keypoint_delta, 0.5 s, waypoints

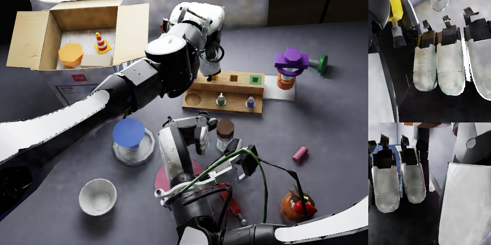R 23 648 321, 49 72 49, 69 3 -73, 40, tips 40 103 69, 43 39 74, 22 73 5, 37 71 -9, 48 71 -25. L 12 623 464, 70 71 -5, 7 0 100, 11, tips 45 -89 67, 44 -51 70, 22 -72 11, 34 -72 -3, 47 -70 -18. Camera 712, -7 88 47, 100 8 0

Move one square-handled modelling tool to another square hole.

R500500500495500505504500496t500499500i500501500 L502466500499500490500500510t500500500
